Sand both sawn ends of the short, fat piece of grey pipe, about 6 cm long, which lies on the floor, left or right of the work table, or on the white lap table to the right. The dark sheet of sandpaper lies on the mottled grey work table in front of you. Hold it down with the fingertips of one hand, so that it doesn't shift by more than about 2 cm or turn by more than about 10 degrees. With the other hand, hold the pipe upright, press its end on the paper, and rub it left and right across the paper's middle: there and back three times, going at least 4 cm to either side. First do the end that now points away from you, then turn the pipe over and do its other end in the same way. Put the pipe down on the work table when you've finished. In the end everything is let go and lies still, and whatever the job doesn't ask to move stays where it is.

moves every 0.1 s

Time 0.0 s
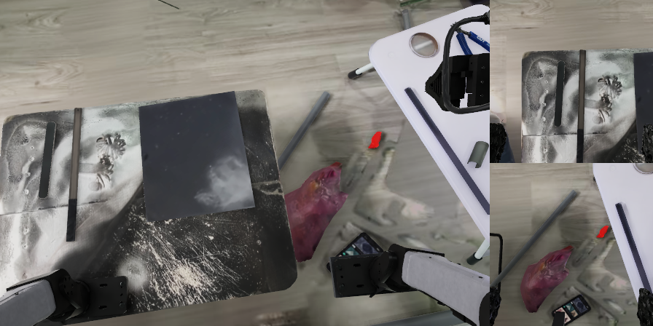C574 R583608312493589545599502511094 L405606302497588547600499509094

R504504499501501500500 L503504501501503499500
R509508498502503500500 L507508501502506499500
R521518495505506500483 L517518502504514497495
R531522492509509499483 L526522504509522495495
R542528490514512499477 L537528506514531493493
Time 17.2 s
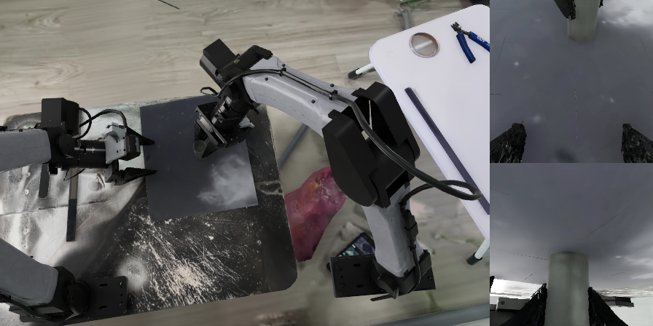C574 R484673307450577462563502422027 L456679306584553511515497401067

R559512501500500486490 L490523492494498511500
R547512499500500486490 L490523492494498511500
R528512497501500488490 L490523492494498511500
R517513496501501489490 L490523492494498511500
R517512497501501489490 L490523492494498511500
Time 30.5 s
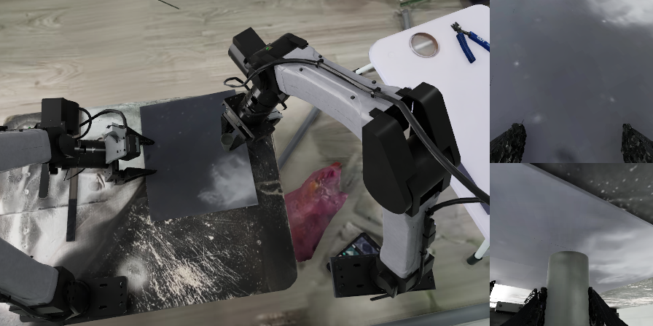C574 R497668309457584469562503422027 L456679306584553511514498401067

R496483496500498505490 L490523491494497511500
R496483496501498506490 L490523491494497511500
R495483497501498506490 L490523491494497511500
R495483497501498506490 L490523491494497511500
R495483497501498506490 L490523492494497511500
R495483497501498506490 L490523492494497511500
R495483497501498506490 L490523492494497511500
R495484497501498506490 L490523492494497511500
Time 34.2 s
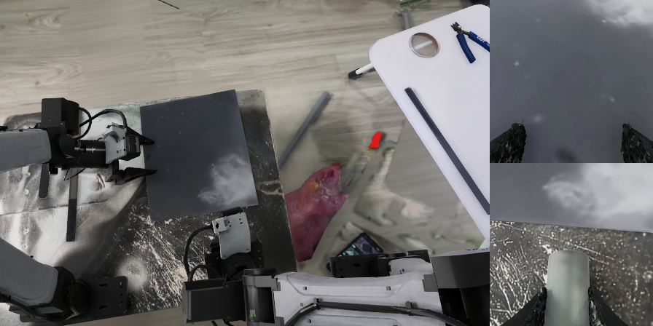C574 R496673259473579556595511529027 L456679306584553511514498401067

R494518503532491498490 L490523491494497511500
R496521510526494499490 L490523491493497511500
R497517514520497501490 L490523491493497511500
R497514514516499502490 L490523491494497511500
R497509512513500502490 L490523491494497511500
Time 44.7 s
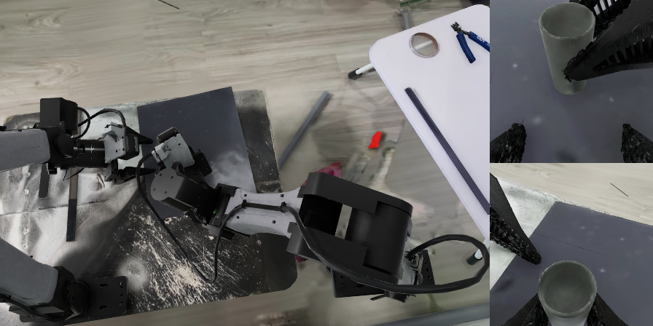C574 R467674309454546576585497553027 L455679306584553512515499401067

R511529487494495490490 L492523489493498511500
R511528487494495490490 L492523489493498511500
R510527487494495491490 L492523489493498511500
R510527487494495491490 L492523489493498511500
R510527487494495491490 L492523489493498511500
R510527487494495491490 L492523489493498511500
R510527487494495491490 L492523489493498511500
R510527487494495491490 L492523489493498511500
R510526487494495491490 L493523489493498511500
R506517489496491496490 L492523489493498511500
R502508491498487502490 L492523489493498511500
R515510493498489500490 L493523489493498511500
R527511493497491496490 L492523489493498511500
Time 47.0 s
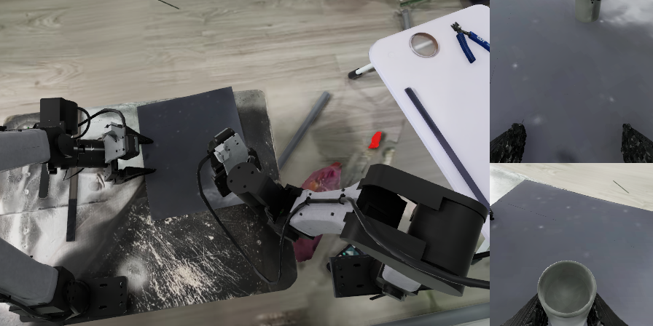C574 R490674308444544570579502561027 L455679306584553512515499401067

R466514490495502494490 L492523489493498511500
R457516490494501494490 L492523489493498511500
R456516487494499495490 L492523489493498511500
R455516486494499495490 L492523489493498511500
R455514485495497497490 L492523489493498511500
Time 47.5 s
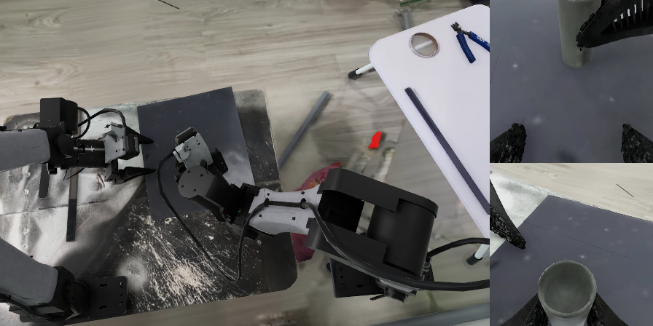C574 R472674308448545573581500558027 L455679306584553512515499401067

R454511485495496498490 L492523489493498511500
R467511485495496498490 L492523489493498511500
R478511486495496499490 L492523489493498511500
R509512493497496497490 L492523489493498511500
R532512500499496495490 L492523489493498511500
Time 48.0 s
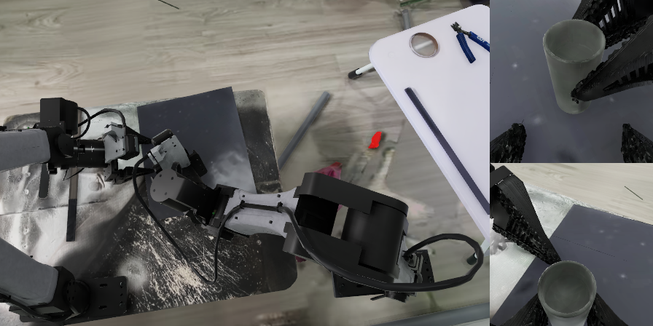C574 R463674307447544572581501559027 L455679306584553512515499401067

R548512501499496495490 L492523489493498511500
R557511501499496493490 L492523489493498511500
R562512503499498492490 L492523489493498511500
R562513503499499492490 L492523489493498511500
R563515503498501491490 L492523489493498511500
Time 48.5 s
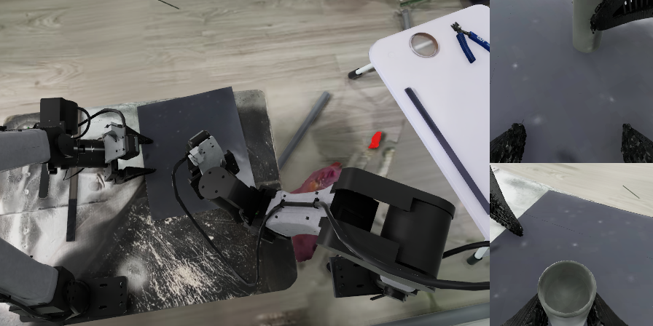C574 R481674307443543570578502563027 L455679306584552512515499401067

R563516504498502490490 L492523489493498511500
R549516503498502490490 L492523489493498511500
R538516502497502490490 L492523489493498511500
R505515496496502492490 L492523489493498511500
R481513491494502495490 L492523489493498511500
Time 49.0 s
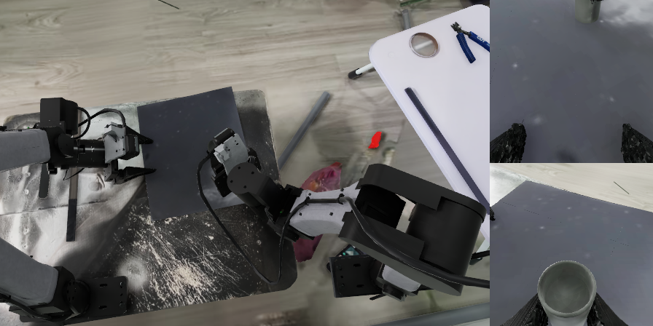C574 R490674308444544570579502562027 L455679306584552512515499401067

R467514490494503494490 L492523489493498511500
R458516490494501494490 L492523489493498511500
R456516487494500495490 L492523489493498511500
R455515486495499495490 L492523489493498511500
R454514485495497497490 L492523489493498511500
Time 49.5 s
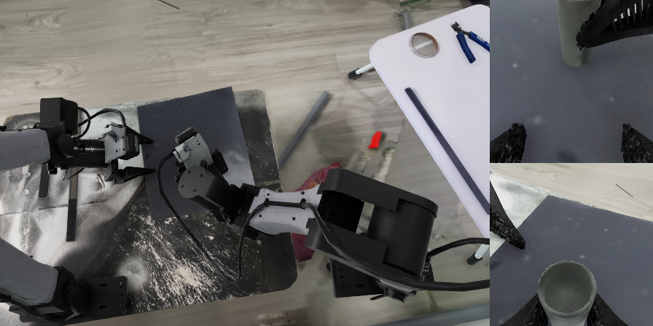C574 R472674308448544573581500558027 L455679306584553512515499401067

R454511485495496498490 L492523489493498511500
R467511486495496498490 L492523489493498511500
R478511486495496498490 L492523489493498511500
R509512493497496497490 L492523489493498511500
R532512500499496495490 L492523489493498511500
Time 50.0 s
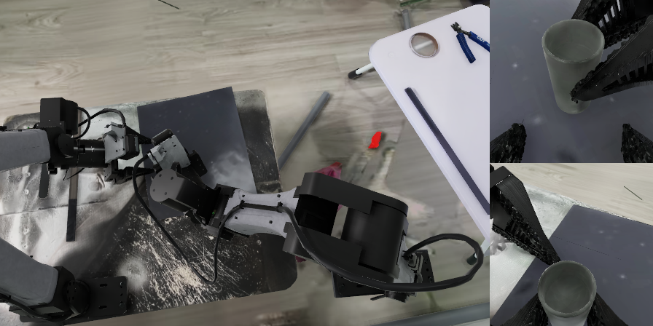C574 R464674307447544573581501559027 L455679306584553512515499401067

R548513500499495495490 L492523489493498511500
R557511501499496493490 L492523489493498511500
R561513502498498492490 L492523489493498511500
R562513503498499492490 L492523489493498511500
R563515503498501491490 L492523489493498511500
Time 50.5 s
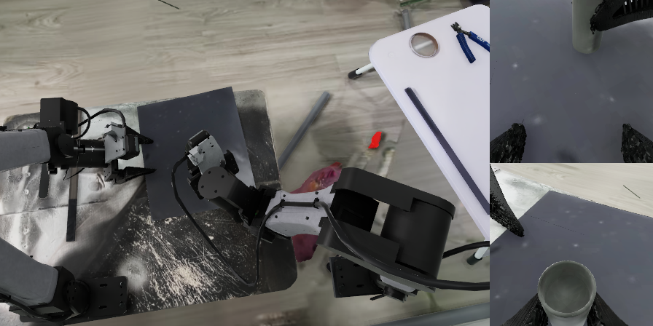C574 R481674307442543569578503563027 L455679306584552512515499401067

R564517504498502490490 L492523489493498511500
R550517503498503490490 L492523489493498511500
R538517501498502490490 L492523489493498511500
R519514498497501491490 L492523489493498511500
R508512496497500493490 L492523489493498511500
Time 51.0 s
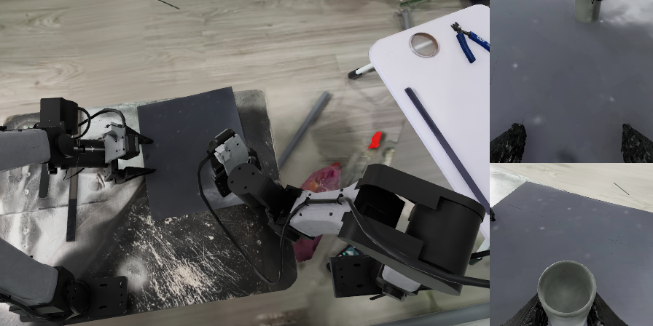C574 R490674308443543570578502562027 L455679306584552512515499401067

R507512496496500493490 L492523489493498511500
R508511496497500493490 L492523489493498511500
R508511497497500493490 L492523489493498511500
R508511496497500494490 L492523489493498511500
R508511497497500493490 L492523489493498511500
R508511496497500493490 L492523489493498511500
R508511497497500493490 L492523489493498511500
R508511496497500493490 L492523489493498511500
R519516504496505490490 L492523489493498511500
R530521510496509486490 L492523489493498511500
R531519507496506487490 L492523489493498511500
R532517505497502489490 L492523489493498511500
R532517504497502490490 L492523489493498511500
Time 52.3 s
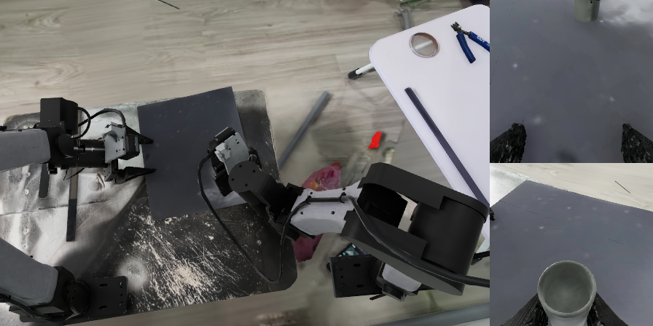C574 R491674308442544568577503564027 L455679306584552512515499401067

R532515504498503490490 L492523489493498511500
R508512499498505492490 L492523489493498511500
R486511494496506494490 L492523489493498511500
R472514492496506493490 L492523489493498511500
R460515492496504494490 L492523489493498511500
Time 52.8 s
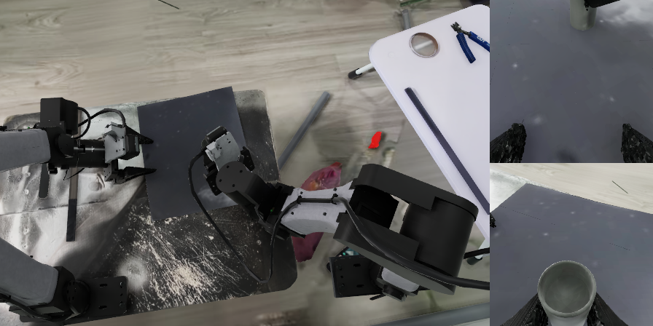C574 R485674309446544571580501560027 L455679306584552512515499401067

R455515489495501495490 L492523489493498511500
R453515487495499495490 L492523489493498511500
R452513486495498497490 L492523489493498511500
R451511485495497498490 L492523489493498511500
R465510486495496499490 L492523489493498511500
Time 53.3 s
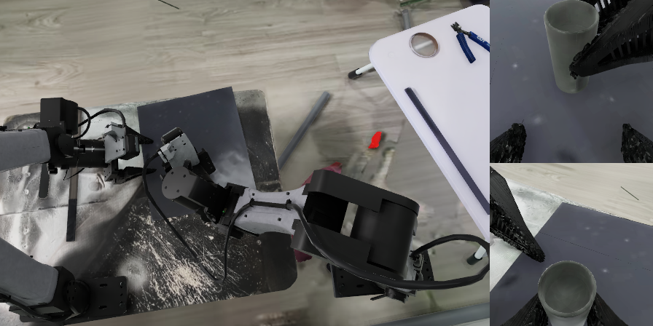C574 R466674308448544573581500558027 L455679306584552512515499401067

R477511486495496498490 L492523489493498511500
R510511496497496497490 L492523489493498511500
R532510505500496496490 L492523489493498511500
R549510505500496496490 L492523489493498511500
R560509504499497494490 L492523489493498511500
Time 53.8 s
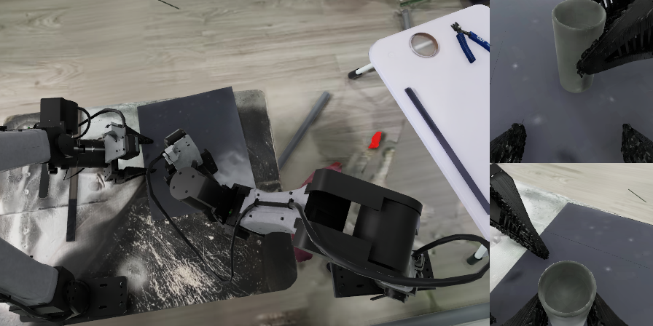C574 R470674308443543570579503562027 L455679306584552512515499401067

R565510505499499492490 L492523489493498511500
R565511504499499492490 L492523489493498511500
R565513504498501491490 L492523489493498511500
R564515504498502491490 L492523489493498511500
R550514503498502491490 L492523489493498511500
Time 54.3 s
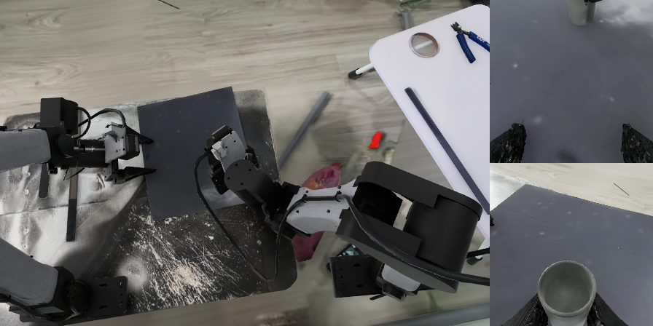C574 R491674310443543570578502562027 L455679306584552512515499401067

R537514501498502491490 L492523489493498511500
R505514494496502493490 L492523489493498511500
R479513487494503495490 L492523489493498511500
R464514487494503494490 L492523489493498511500
R454515487494501494490 L492523489493498511500
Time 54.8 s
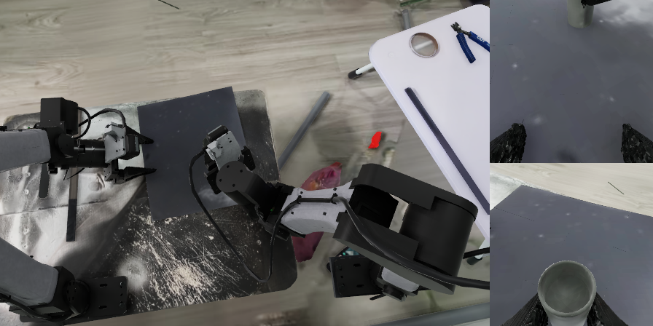C574 R486674309447544572581501559027 L455679306584552512515499401067

R452515486494499495490 L492523489493498511500
R453515486495499496490 L492523489493498511500
R450513485495497497490 L492523489493498511500
R447512484495495499490 L492523489492498511500
R463510485495495499490 L492523489493498511500
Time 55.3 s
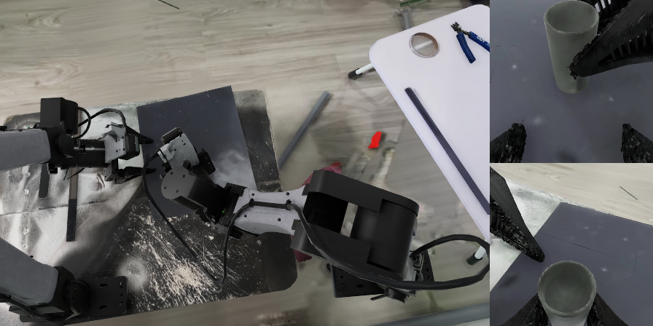C574 R466674308448544573581500558027 L455679306584552512515499401067

R477511486495495498490 L492523489493498511500
R509511496497495497490 L492523489493498511500
R532510504499495496490 L492523489493498511500
R548510504499495496490 L492523489493498511500
R560509504499497494490 L492523489493498511500
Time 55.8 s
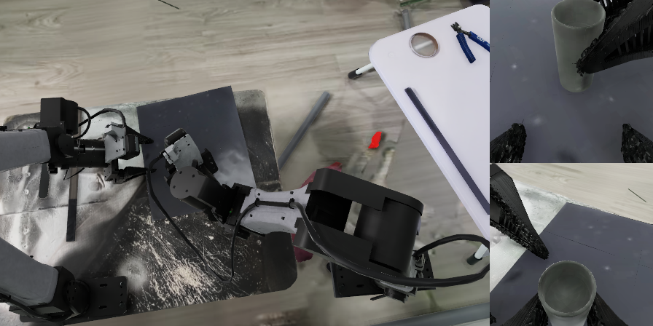C574 R470674308443543570578503562027 L455679306584552512515499401067

R564511505499499492490 L492523489492498511500
R565511504499499492490 L492523489493498511500
R565513504498501491490 L491523489493498511500
R565515503498502491490 L491523489493498511500
R550515502498503491490 L492523489492498511500
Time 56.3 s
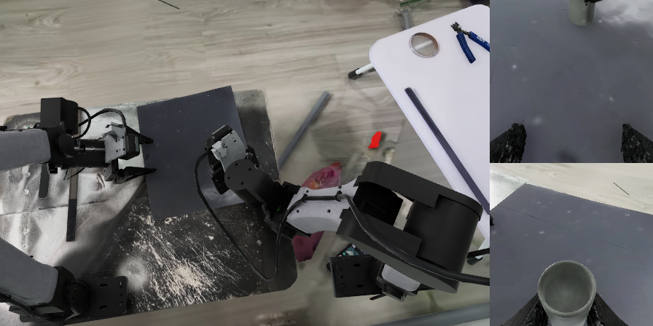C574 R491674310443544570578502562027 L455679306584552512515499401067

R537514501498502491490 L492523489492498511500
R517511498498501493490 L491523489493498511500
R506509497497500495490 L491523489493498511500
R506508497498500495490 L492523489492498511500
R506508497498500495490 L492523489493498511500
R506508497498500495490 L491523489493498511500
R506508497498500495490 L491523489493498511500
R506508498498500495490 L491523489492498511500
R506508498498501495490 L492523489492498511500
R506508498498500495490 L492523489493498511500
R506508498498500495490 L491523489493498511500
R504499500498503497490 L491523489493498511500
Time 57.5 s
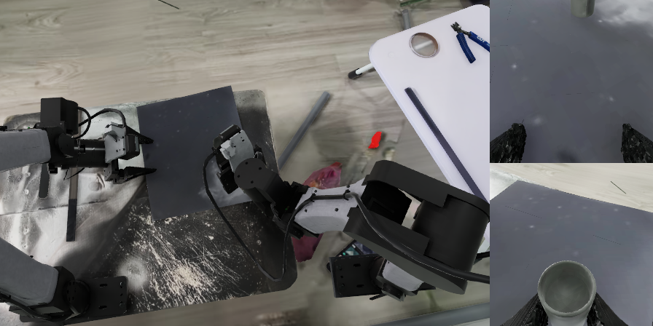C574 R493674310443544570578502562027 L455679306584552512515499401067

R502491501499504499490 L492523489492498511500
R502484499495505497490 L492523489493498511500
R503476497492506495490 L491523489493498511500
R510480482481506489490 L492522489493498511500
R515485468473506484490 L492522489493498511500
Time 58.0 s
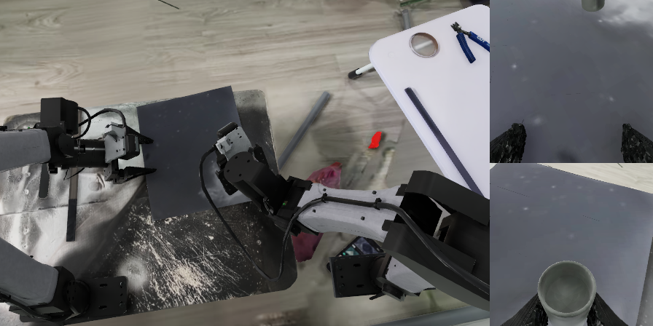C574 R496673306454561564581500559027 L455679306584552512515499401067

R513485456468507484490 L493518491494498509500
R509484448465509485490 L495514493495498507500
R507486442464509484490 L497507496497499505500
R507488440463509484490 L499500499499499502500
R506491440462509483490 L500489500500499502500
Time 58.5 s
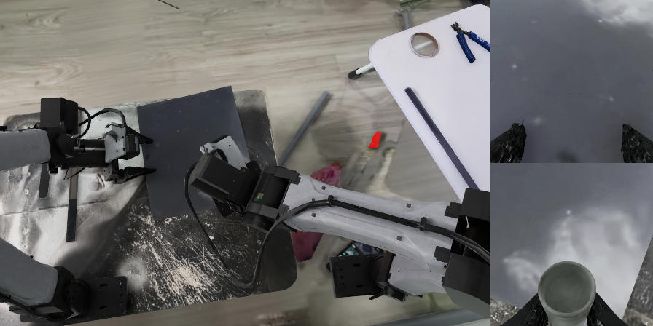C574 R499669287478592532585502552027 L455679306584552512515499401067

R506496438461509481490 L500479501500499501500
R504494438461509481490 L498466500
R500490437462508483490 L495455501
R497490442464508485490 L486449500
R494492447466507486490 L478449495
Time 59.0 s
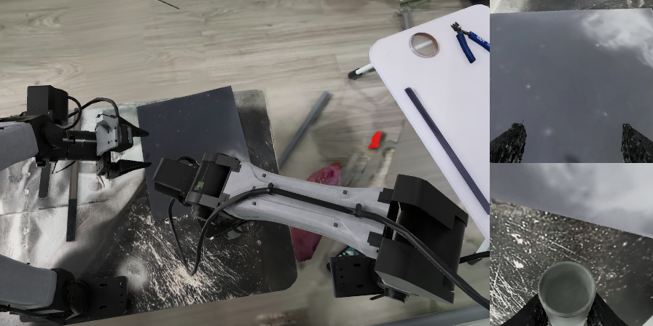C574 R499669267506599487590500544027 L454668307584553512515499401067

R492499461471504489490 L471452491
R491505474475501492490 L470453486
R492509485481501496490 L479461485499502500500
R492510493486501498490 L486469484499503500500
R489510499491501502490 L495479485499503500500
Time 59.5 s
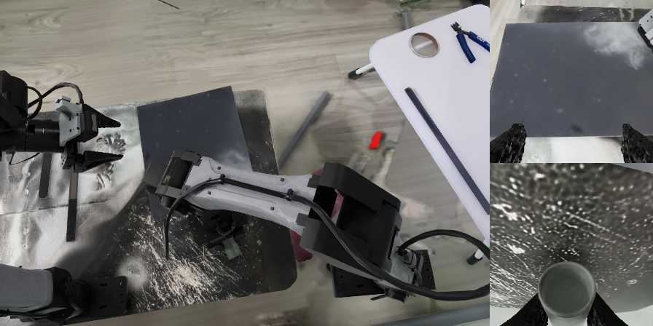C574 R499676259521590462591496542027 L444655307584553512516497401067

R485511503496501506490 L497485489
R483508504498501508490 L498489492
R481506505500500510490 L497489496503500501500
R484503506502500508490 L497490498503500501500
R487501507503501506490 L497490498503500502500
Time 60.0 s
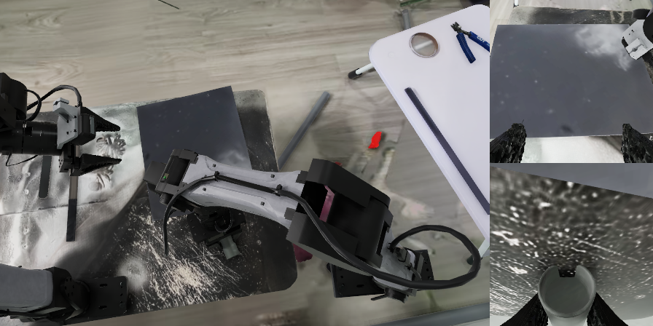C574 R498678259521589460591498541027 L445655305585552510514495401067

R489500506503501505490 L497490499503500502500
R489500506503501505490 L497490499504500502500
R489500506503501505490 L497490499504500502500
R489500506503501505490 L497490499504500502500
R489500506503501505490 L497490499503499502500
R489500506503501505490 L497490499503499502500
R489500506503501505490 L497490499503499502500
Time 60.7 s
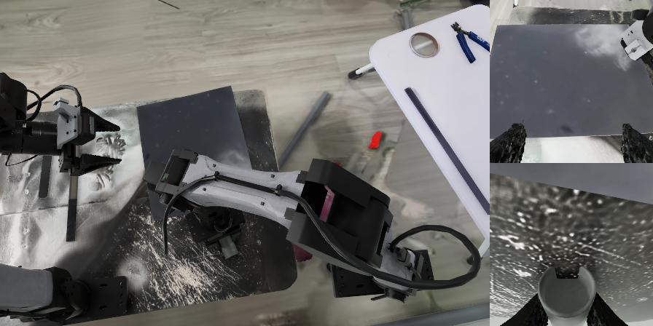C574 R497679259519590460591499541027 L445655305585552509514495401067

R491499505502500504490 L497490499503499502500
R493498504502500503490 L497490499504499502500
R494498504502500503490 L497492499503500501500
R494498504502500503490 L498496499
R494498504502500503490 L498499498
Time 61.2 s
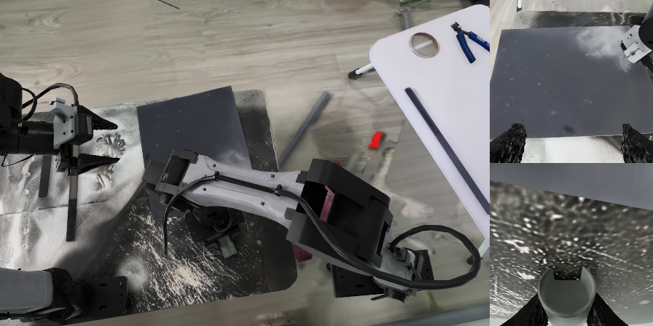C574 R497679259519590461591499541027 L444652304584553511515498401067

R494498504502500503490 L498499499
R494498504502500503490 L498499500
R494498504501500503490
R493498503501500503490
R494498503501500503490
R494498504502500503490
R494498504502500503490
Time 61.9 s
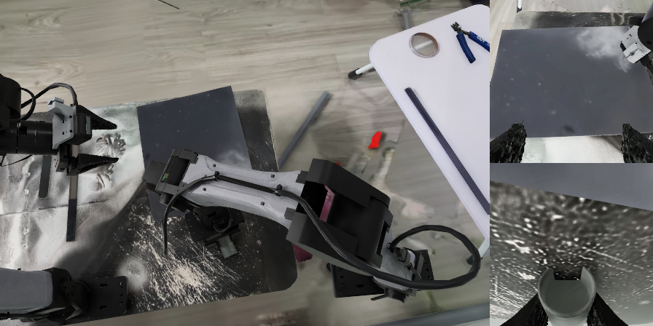C574 R497679259519590461591499541027 L444652304584553511515498401067

R494498504501500503490
R494498503501500503490
R494498503501500503490
R494498503501500503490
R494498504502500503490
R494498504502500503490
R494498504502500503530
R494498503501500503530
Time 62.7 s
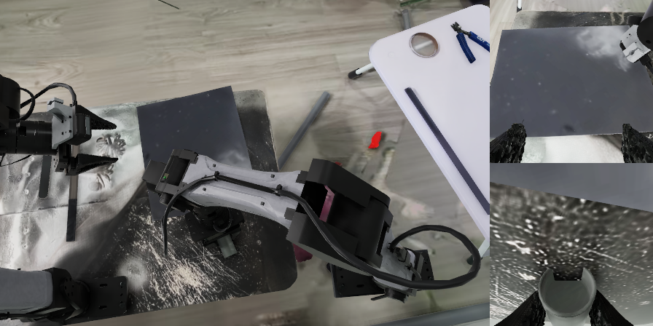C574 R497679259518590461591499541044 L444652304584553511514498401067

R494498503501500503524
R496497502
R496497502
R496497502
R499496501
R501494499501499501500
R501481500505499502500
R501468500509499504500
R501452501515500507500
R502440499519499510500
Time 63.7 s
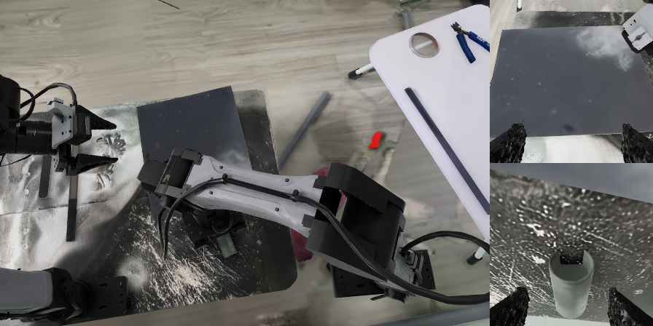C574 R495672261513595470591501541056 L444652304584553511514498401067

R505437498523500511500
R509441499526501509500
R511457500523501506500
R511469502518502503500
R512484504512502500500
